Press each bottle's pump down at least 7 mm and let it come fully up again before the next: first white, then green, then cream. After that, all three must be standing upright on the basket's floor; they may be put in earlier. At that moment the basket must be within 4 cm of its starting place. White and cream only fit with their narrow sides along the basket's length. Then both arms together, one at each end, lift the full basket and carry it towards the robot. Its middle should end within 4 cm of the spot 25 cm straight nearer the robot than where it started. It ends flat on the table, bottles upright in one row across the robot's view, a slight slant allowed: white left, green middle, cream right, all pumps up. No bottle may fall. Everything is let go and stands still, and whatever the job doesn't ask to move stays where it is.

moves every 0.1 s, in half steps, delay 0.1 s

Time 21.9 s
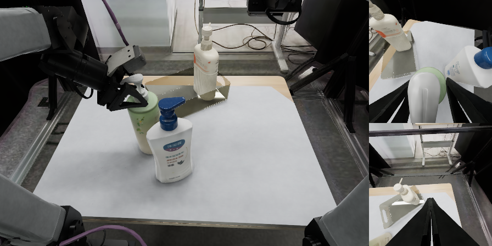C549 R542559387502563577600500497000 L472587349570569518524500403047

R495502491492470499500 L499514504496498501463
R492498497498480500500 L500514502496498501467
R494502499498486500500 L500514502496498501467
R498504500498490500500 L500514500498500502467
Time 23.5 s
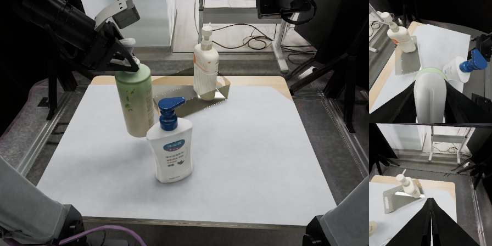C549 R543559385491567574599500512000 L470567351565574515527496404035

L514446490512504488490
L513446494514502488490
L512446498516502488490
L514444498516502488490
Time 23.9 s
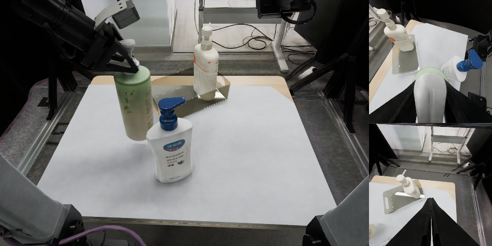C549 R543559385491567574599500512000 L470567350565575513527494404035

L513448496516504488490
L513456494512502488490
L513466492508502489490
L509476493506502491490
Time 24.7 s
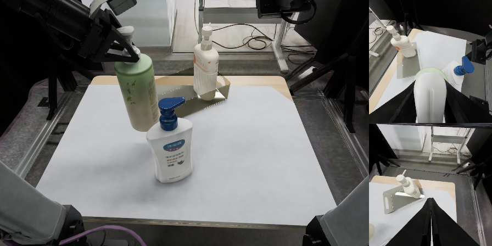C549 R543559385491567574599500512000 L472560350569570517525498403035

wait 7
L498502514500492500490
L498502528500486500490
L494500560500466500490
L488500589500450502490
L488502614501434504490
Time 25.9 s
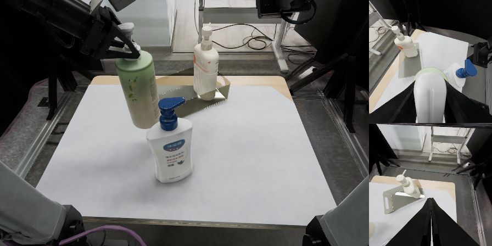C549 R543559385491567574599500512000 L472559353569569522532497405035

L486506627501424506490
L492506637501418506490
L494508641501414504490
L502508642503410507490
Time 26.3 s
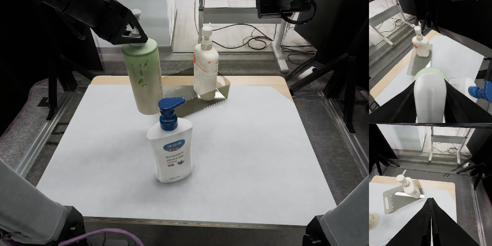C549 R543559385491567574599500512000 L473559366560570538557495418035

L505496643509406508490
L516480640515404506490
L523470637519400507490
L530464630521398505490
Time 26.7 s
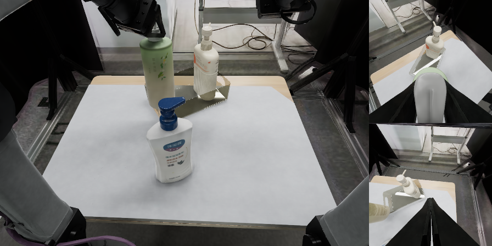C549 R543559385491567574599500512000 L481563379542576549581493442035

L535466623523398506490
L522470603523406508490
L507474582521416507490
L480480560517430509490
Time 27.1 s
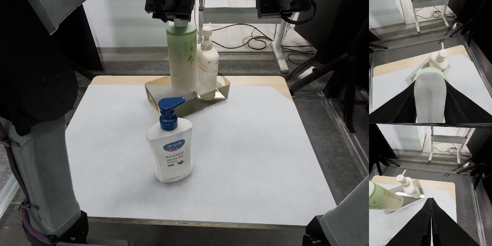C549 R543559385491567574599500512000 L495561392524576561595494470035

L464480545517442511490
L456480535518454511490
L454478531518462513490
L458478532520468513490
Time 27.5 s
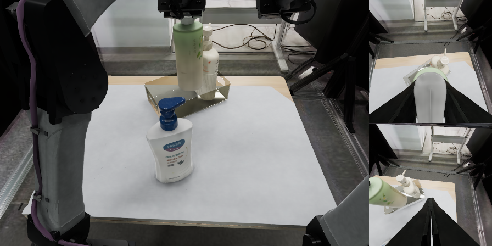C549 R543559385491567574599500512000 L497562394514577563599494485035

L464476535520472511490
L466476535522474512490
L468476535523476510490
L470476534522478512490
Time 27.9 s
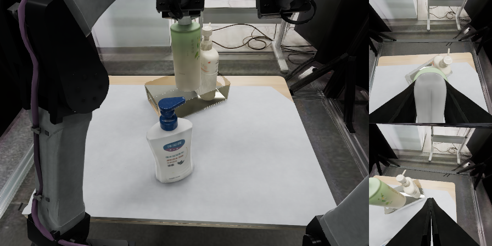C549 R543559385491567574599500512000 L495562394511577563599495489035

L475478532521480509490
L477482527517484509490
L481488519513488508490
L482492511509490509490
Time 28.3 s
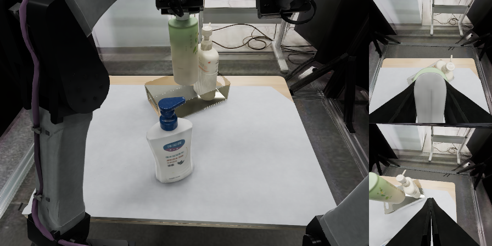C549 R543559385491567574599500512000 L494559397506573568600497494035

L485496506505494507490
L488500500501496506490
L494504499
L496506497
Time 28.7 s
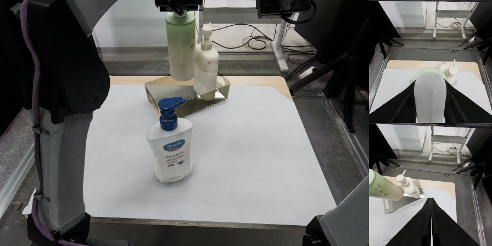C549 R543559385491567574599500512000 L492558398502570571600499498035

L498506498
L499506496
L499506496
L499506496
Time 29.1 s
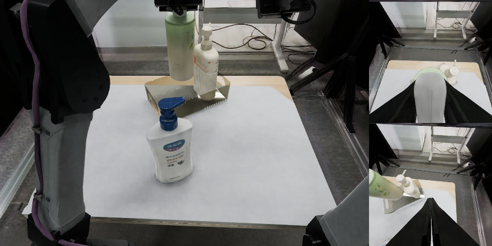C549 R543559385491567574599500512000 L492558398501570571600500498035

L498504498
hold
hold
L504514501
L506528503
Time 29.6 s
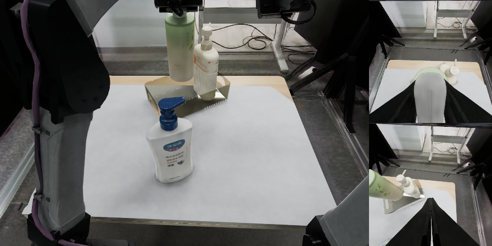C549 R543559385491567574599500512000 L492559398501571571600500498035

L515558508
L522572514504500499490
L530572517511500496490
L531558521515500492490
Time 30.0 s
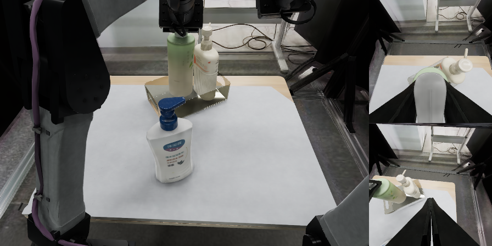C549 R543559385491567574599500512000 L493575398498576565600504498035

L527530523520500489490
L520512526522498487490
L513506522520496489490
L508516513511498492490
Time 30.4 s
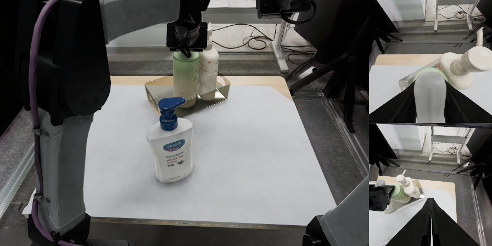C549 R543559385491567574599500512000 L496585400499573568600504497035

L503548492494500499490
L499582471477502504490
L497580469475504506490
L497580469475504506490
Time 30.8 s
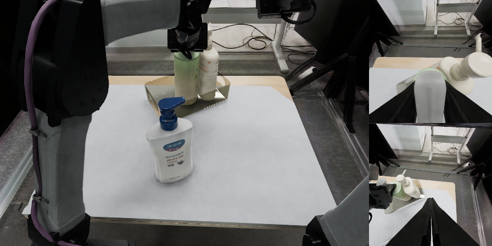C549 R543559385491567574599500512000 L496586401499569572600503498035

L497578469475504504490
L497580469473504506490
L497578469473504506490
L497578469473504506490
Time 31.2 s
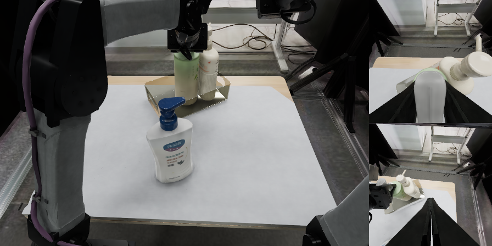C549 R543559385491567574599500512000 L496586401499569572600503498035

L497578471473504506490
L497576471475502506490
L501536484486502500521
L504498499499500496521
L504500499497500495518
L504494501
L504484488
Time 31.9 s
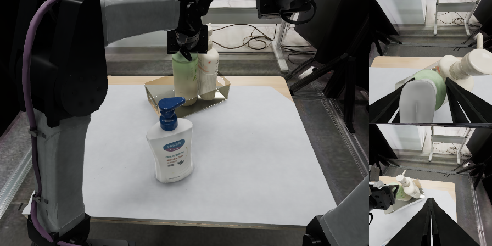C549 R543559385491567574599500512000 L496587401500570571600502498054

L504472476
L503452456
L502430436
L500404427
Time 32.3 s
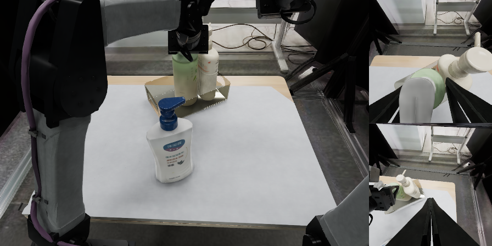C549 R543559385491567574599500512000 L497586399500571571600501498054

L499386431
L494400446
L486418461
L484446473
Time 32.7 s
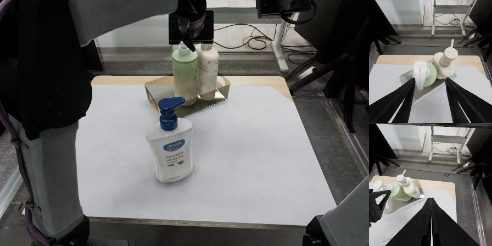C549 R543559385491567574599500512000 L499574391503570571600499496054

L485462477
L485468481
L486466484
L488464486
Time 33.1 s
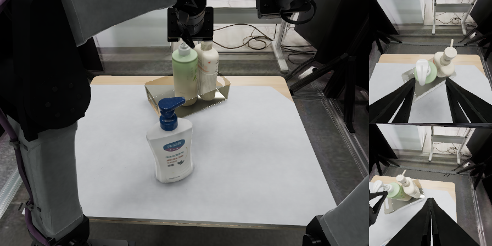C549 R543559385491567574599500512000 L498572390502571570600500497054

L490464488
L495470493
L497486495
hold
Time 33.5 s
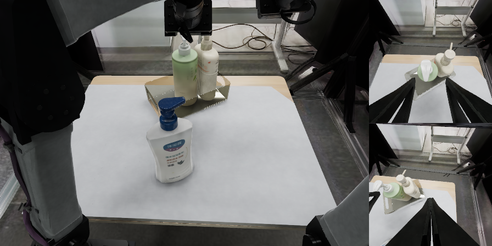C549 R543559385491567574599500512000 L497567388502570571600500498054

L500510500
L502510502
L502510502
L502510502
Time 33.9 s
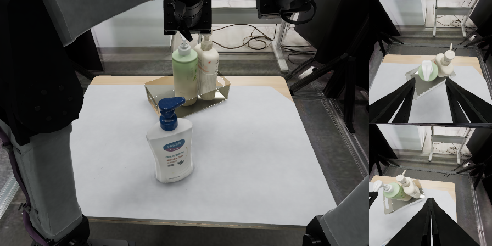C549 R543559385491567574599500512000 L497567388501570571600500498054

L502510502
L502508502
L502508502
L502508502
L502508502
L493504493500508502512
L487498482500516502512
L467480456500534500507
L452446436503550496500
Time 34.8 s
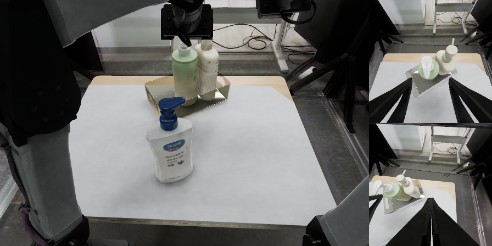C549 R543559385491567574599500512000 L496571386502572569600503495066

L436416419508566491500
L438406409512578490500
L456430398509588493500
L471460390505596497500
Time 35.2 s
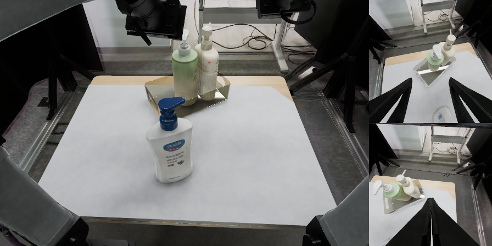C549 R543559385491567574599500512000 L482560374521571567596500471066

L487490378500600500500
L493510367496602501500
L503520353496602499500
L511524346497602495500
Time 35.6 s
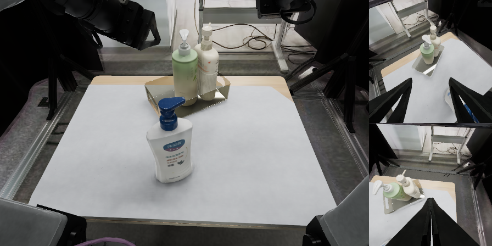C549 R543559385491567574599500512000 L474557359544571555577501436066

L519532341497600493500
L523538342499598492500
L525534358499586492500
L522526376500574490500
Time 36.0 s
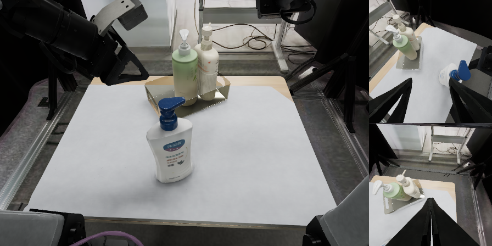C549 R543559385491567574599500512000 L474564340561573530543500410066

L519512404500556488500
L516506426500542488500
L514498448500526486500
L512492463500516486500
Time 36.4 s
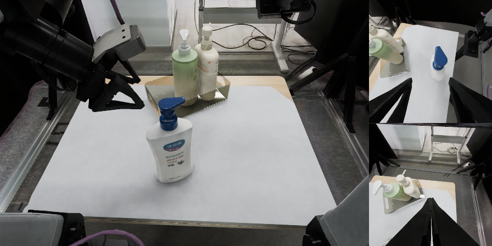C549 R543559385491567574599500512000 L476568329566574513519500402066

L511488471498510486500
L510486477498508488500
L509488479496506487500
L509488481496504487500
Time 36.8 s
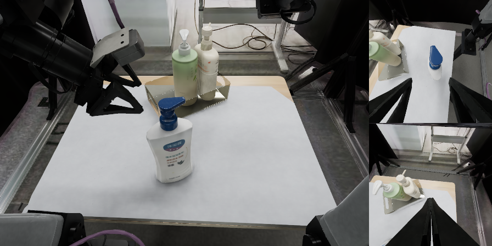C549 R543559385491567574599500512000 L476568327567573511515502401066

L509488483496504489500
L508492487497502491500
L505496493497502495500
L503498496
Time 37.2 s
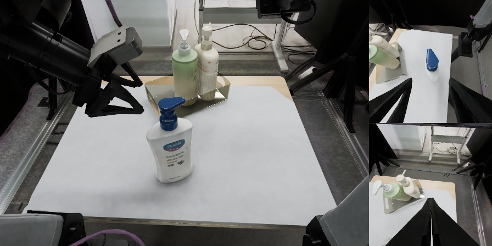C549 R543559385491567574599500512000 L477566325570570510513500401066

hold
hold
hold
L499502504
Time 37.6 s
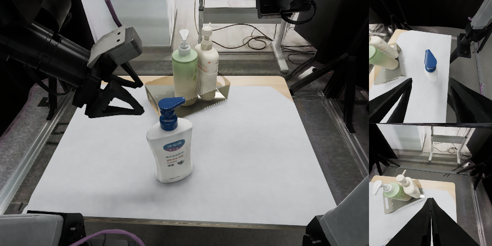C549 R543559385491567574599500512000 L477566324571570509513499401066

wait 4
L508516503
L516532503
L530560505
L543576507
L548572516508496501500
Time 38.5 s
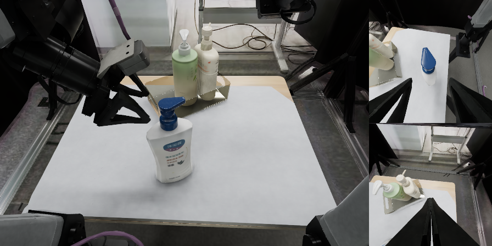C549 R543559385491567574599500512000 L480573323571570505511495401066

L550560528512492502500
L541538535514490500500
L533524536514490500500
L519510531512490500488
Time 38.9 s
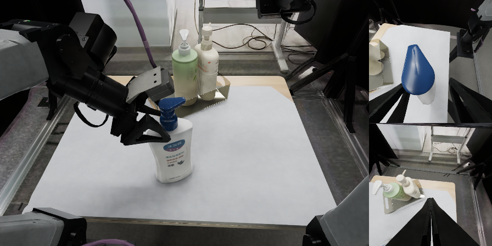C549 R543559385491567574599500512000 L488584323571570503510494401066

L510502524510492502488
L503500519508494501494
L500502514506494503500
L500502510506496503500
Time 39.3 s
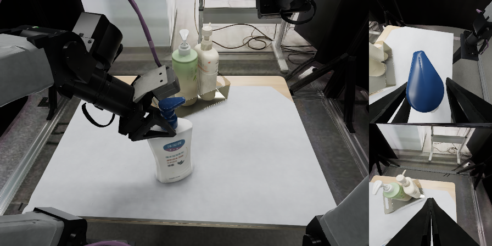C549 R543559385491567574599500512000 L490584325572569506512497401055

L498504510506496503500
L499504506504498503460
L499502504504498503460
L500500502502500500465
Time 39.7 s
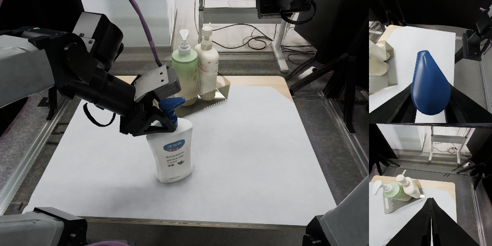C549 R543559385491567574599500512000 L490585326571570508514498401037

L500500502502500500465
L500500502502500500465
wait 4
L500486502
L500474502
L500442502
L500410502
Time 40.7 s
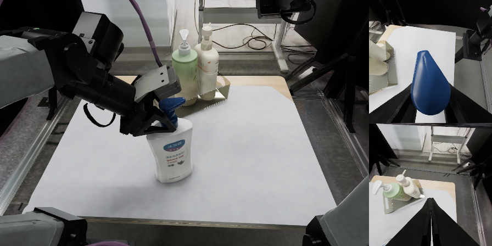C549 R543559385491567574599500512000 L490584326570571509514498401037

L504378503
L510358500506504491490
L513366496504504488490
L512384490500506490490
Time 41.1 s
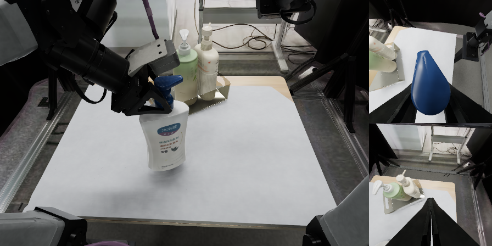C549 R543559385491567574599500512000 L488570328567573511516501401037

L510414485496506489490
L511432483495506491490
L510450485498506489490
L512456488500506488490
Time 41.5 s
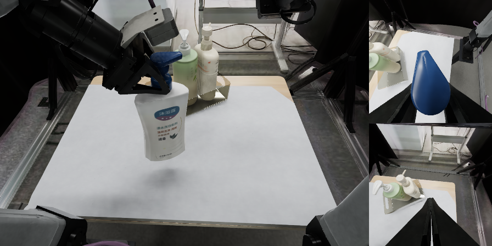C549 R543559385491567574599500512000 L488561327566574510516499401037

L513460492504506486490
L515460496504506486490
L514460498506506487490
L514460498506506487490
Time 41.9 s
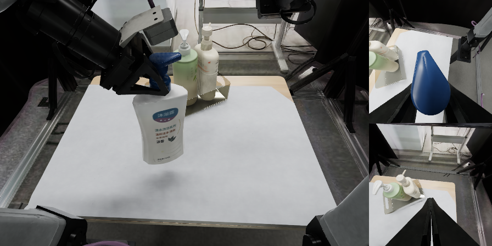C549 R543559385491567574599500512000 L488561326566575509516497401037

L514462498506504487490
L513472496504504486490
L511482494500504490490
L509488495499504492490
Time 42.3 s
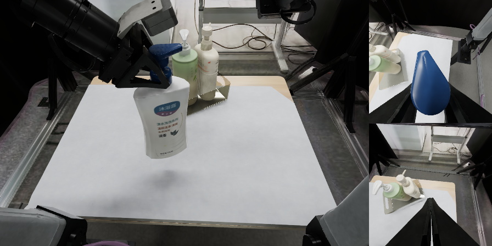C549 R543559385491567574599500512000 L489557327568572510515499401037

L505492497
L502496498
hold
hold
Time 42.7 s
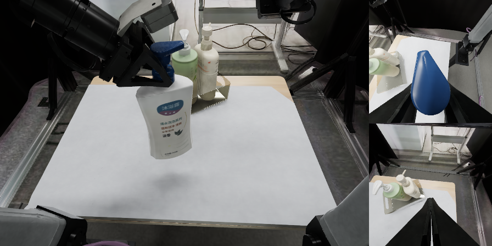C549 R543559385491567574599500512000 L490556326571570508514498401037

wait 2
L498500512502492500490
L497500522502484500490
L490500547502464500490
L485502568502448502490
L478504590503434505490
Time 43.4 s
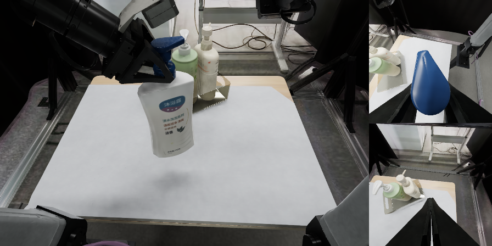C549 R543559385491567574599500512000 L490555328571569513520497402037

L471508603503424507490
L468508612503418507490
L469508617505414507490
L469506621507412505490
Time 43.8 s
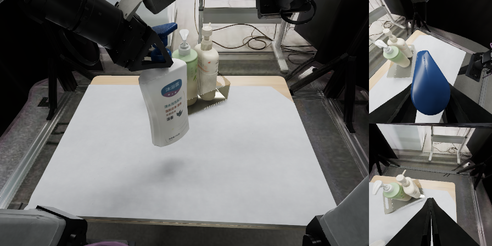C549 R543559385491567574599500512000 L487555339563570532549495413037

L466508626507410505490
L461506629507408505490
L456498633511406508490
L456484633515406506490
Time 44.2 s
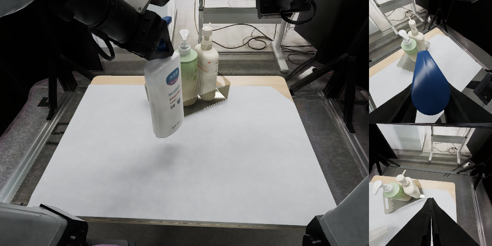C549 R543559385491567574599500512000 L485559351547575547576493435037

L454466632521404505490
L452458632525404506490
L449460628525404506490
L444464623523402508490
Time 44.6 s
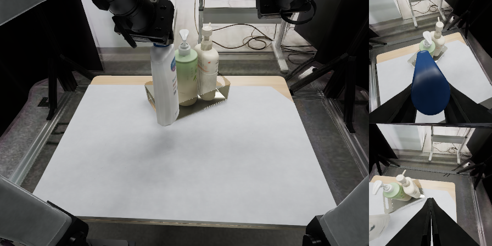C549 R543559385491567574599500512000 L483560366526577558594495466037

L439470616521402509490
L437474599518408513490
L436476581518414515490
L437478553516430517490
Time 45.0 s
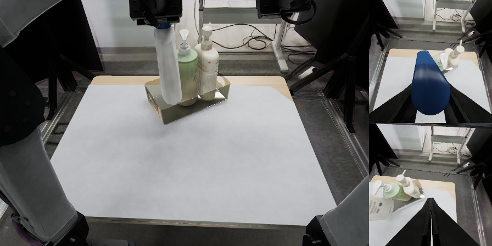C549 R543559385491567574599500512000 L482559382504576565600494501036

L440480533514444516490
L443480517513458518490
L447478512513468518490
L452478510515472521490
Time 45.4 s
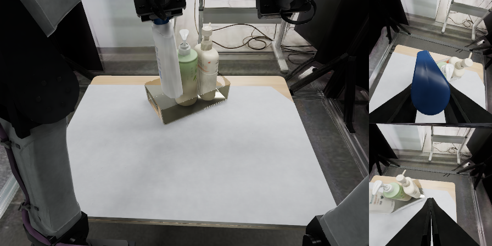C549 R543559385491567574599500512000 L480559386494577564598493518036

L455478513515474521490
L457478515517476521490
L459476516517478521490
L461478516515480521490
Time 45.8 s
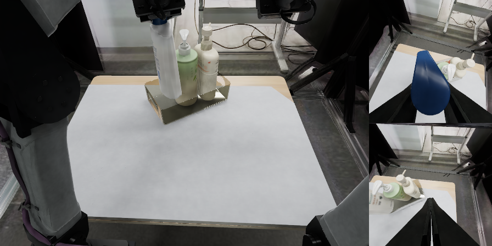C549 R543559385491567574599500512000 L479559386491577564598494521036

L465480515515482519490
L468482513514484516490
L472484510510486514490
L477488506508490511490
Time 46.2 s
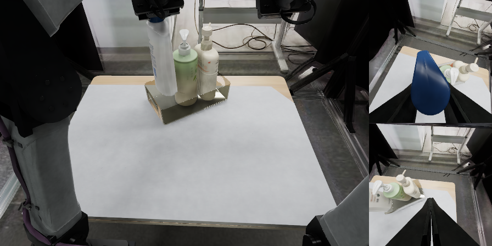C549 R543559385491567574599500512000 L477558387485574566597497525036

L481490505507492509490
L485492504505494507490
L490496500503496505490
L494500499
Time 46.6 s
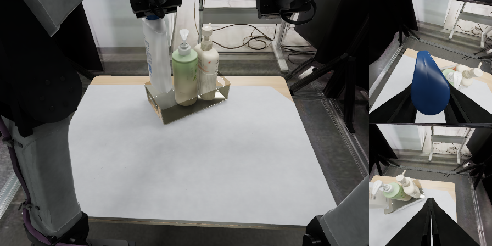C549 R543559385491567574599500512000 L475556388480571567596500528036

hold
L498504498
L499504496
L499504496
